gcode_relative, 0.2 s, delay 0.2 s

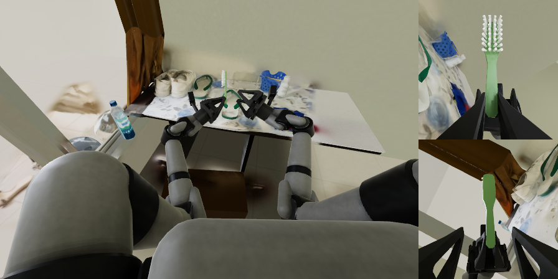R 623 -50 142, 57 79 22, 46 -9 -88, 65. L 620 17 130, 59 -74 31, -48 -1 88, 16. Base. Camera 64 61 482, 69 1 -72, 2 -100 0

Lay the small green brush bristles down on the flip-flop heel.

T1 G91 G1 X5.1 Y10.4 Z6.5 A0.3 B-0.4 C0.2 S65.2
T2 G91 G1 X-1.3 Y-4.7 Z-0.9 A-1.9 B0.8 C0.5 S0.0
